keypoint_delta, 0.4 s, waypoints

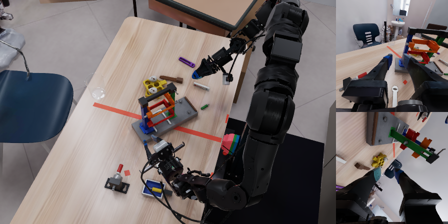R 109 1023 820, -79 53 -32, -27 -76 -59, 31. L -57 982 522, -57 3 82, 82 -8 57, 23. Camera 1151, 0 84 54, 100 0 0

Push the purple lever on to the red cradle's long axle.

R453499561602570573564608543 L500500500497500498504500503
